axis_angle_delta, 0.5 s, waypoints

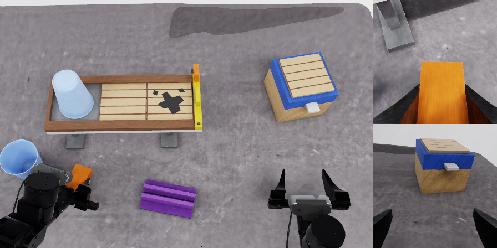R 237 -332 112, 97 -13 -21, -11 -99 10, 88. L 267 199 52, 66 -27 -70, -38 -92 0, 42. Camera -13 -14 928, 43 -6 -90, -6 -100 4

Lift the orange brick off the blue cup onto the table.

left position: -0.3 -0.6 -3.8; rotation: -0.39 -0.80 -0.45 3.9; gripper: 2.9
